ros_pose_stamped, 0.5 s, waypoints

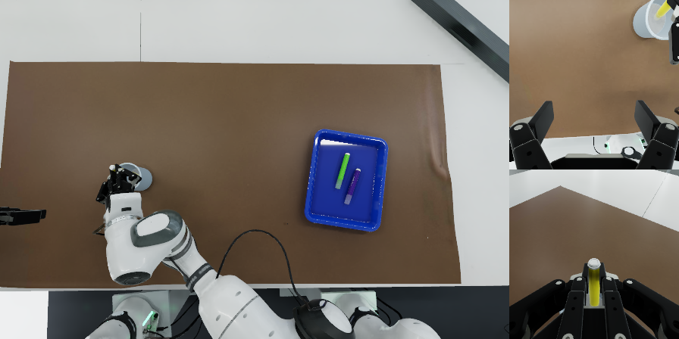R 518 370 143, 74 43 -52, 54 -84 7, 16. L 403 515 261, 0 0 -100, -9 -100 0, 86. Camera 442 -23 870, 10 -3 -99, -1 -100 3
right_pose: {position: {x: 0.5175, y: 0.3697, z: 0.1434}, orientation: {x: -0.831, y: -0.263, z: -0.478, w: 0.107}}
right_gripper: {position: 0.0161}
left_pose: {position: {x: 0.4030, y: 0.5147, z: 0.2611}, orientation: {x: 0.999, y: -0.046, z: -0.001, w: 0.001}}
left_gripper: {position: 0.0858}

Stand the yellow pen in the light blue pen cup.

right_pose: {position: {x: 0.5208, y: 0.3810, z: 0.1404}, orientation: {x: -0.818, y: -0.259, z: -0.500, w: 0.118}}
right_gripper: {position: 0.0000}
left_pose: {position: {x: 0.4010, y: 0.5148, z: 0.2611}, orientation: {x: 0.999, y: -0.050, z: -0.001, w: 0.004}}
left_gripper: {position: 0.0861}
